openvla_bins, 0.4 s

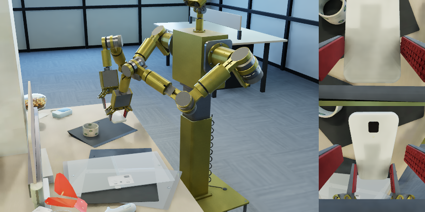R -251 7 2020, 11 99 12, 90 -15 41, 80. L -223 62 1981, -22 66 72, 90 -16 41, 74. Base. Camera 872, 0 -94 -34

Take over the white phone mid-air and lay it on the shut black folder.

129 153 132 127 127 129 254 128 128 128 128 128 128 183 128 128 128
